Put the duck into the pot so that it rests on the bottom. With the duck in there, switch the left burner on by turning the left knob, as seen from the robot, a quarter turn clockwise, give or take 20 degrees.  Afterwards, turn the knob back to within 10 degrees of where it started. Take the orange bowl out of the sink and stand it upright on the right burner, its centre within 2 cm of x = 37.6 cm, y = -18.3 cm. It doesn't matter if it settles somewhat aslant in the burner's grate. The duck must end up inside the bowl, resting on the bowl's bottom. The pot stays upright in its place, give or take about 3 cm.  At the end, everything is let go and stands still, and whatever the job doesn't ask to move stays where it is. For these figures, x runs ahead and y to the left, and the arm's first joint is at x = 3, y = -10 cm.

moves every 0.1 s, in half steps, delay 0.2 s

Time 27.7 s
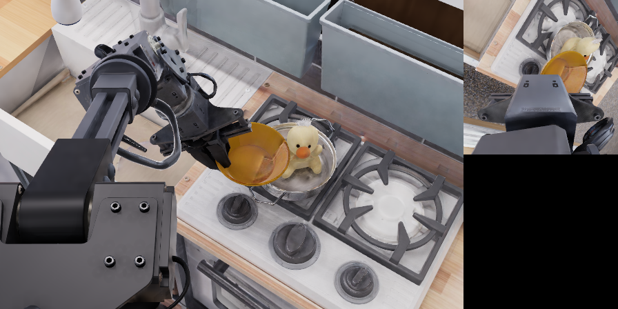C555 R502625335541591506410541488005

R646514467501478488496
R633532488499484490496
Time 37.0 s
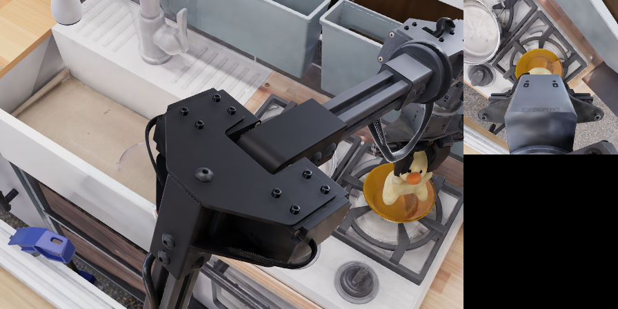C555 R546626336502600501402502480026

R496534498
R498518498
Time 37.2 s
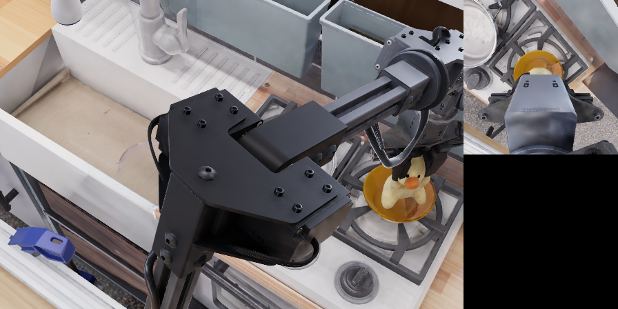C555 R546630336502600501402502480026

R498508500
hold
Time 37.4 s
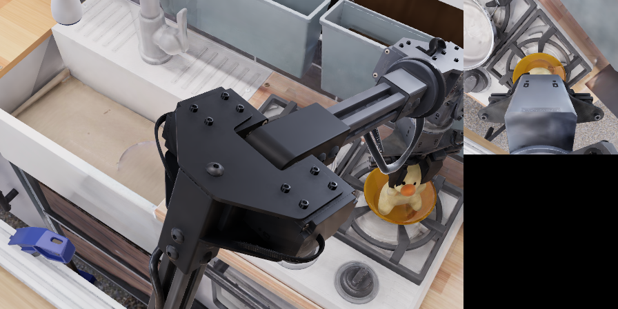C555 R546632336501600501402502480026

hold
hold
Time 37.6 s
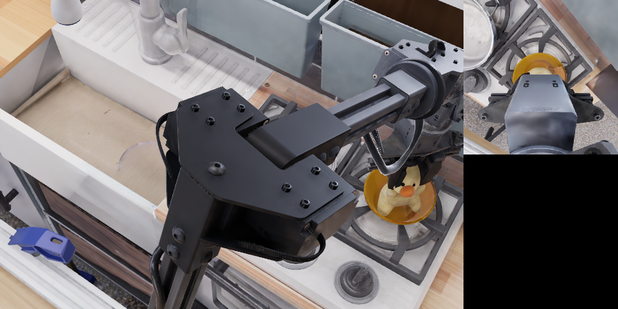C555 R546632336501600501402502480026

R500500500500500500526
R500500500500500500526
R500500500500500500518
